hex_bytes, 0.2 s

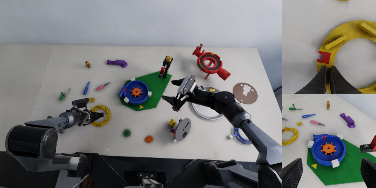R 122 637 315, -73 50 47, 54 1 84, 79. L -269 849 252, -6 97 25, 98 0 21, 4. Camera 871, 0 91 42, 100 0 0

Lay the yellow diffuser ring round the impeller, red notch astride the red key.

80080080080080080034180D7ED7FF80B7FF7EDFFF
